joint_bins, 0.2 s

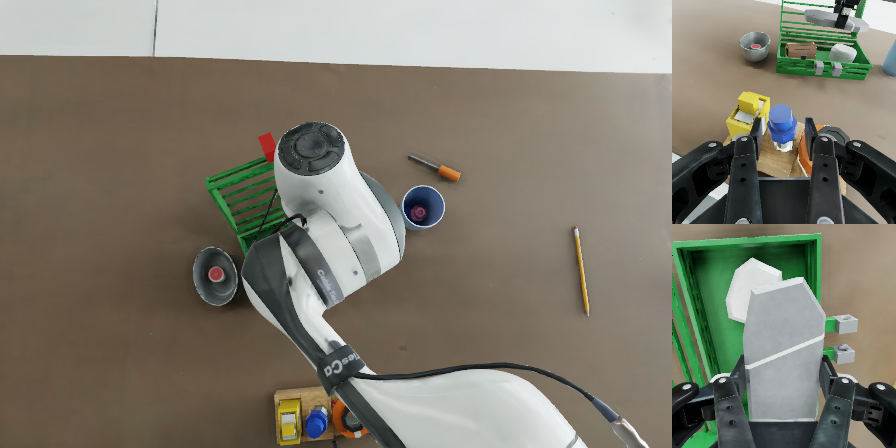R joints 42 33 -9 -78 10 101 104, 529 14 116, -18 -1 -98, -93 -32 18, 61. L joints -44 9 -54 -131 58 90 -151, 191 -2 123, 81 33 -48, 42 -91 8, 41. Camera 449 0 875, 16 -2 -99, 2 -100 2

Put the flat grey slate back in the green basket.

129 131 128 127 128 131 132 61 128 128 128 128 128 128 128 123
